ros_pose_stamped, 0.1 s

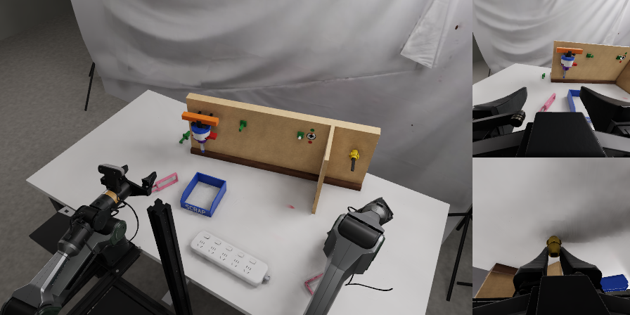R 430 -262 39, 22 36 -91, -86 51 -1, 22. L 178 333 192, 97 17 -18, 19 -98 9, 100. Camera -314 -331 1018, 60 38 -70, 53 -85 0
right_pose: {position: {x: 0.4297, y: -0.2618, z: 0.0386}, orientation: {x: -0.484, y: 0.848, z: 0.103, w: 0.188}}
right_gripper: {position: 0.0216}
left_pose: {position: {x: 0.1776, y: 0.3330, z: 0.1920}, orientation: {x: -0.762, y: -0.102, z: -0.639, w: 0.027}}
left_gripper: {position: 0.0996}

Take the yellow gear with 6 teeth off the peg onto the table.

right_pose: {position: {x: 0.4277, y: -0.2604, z: 0.0374}, orientation: {x: -0.484, y: 0.848, z: 0.109, w: 0.186}}
right_gripper: {position: 0.0000}
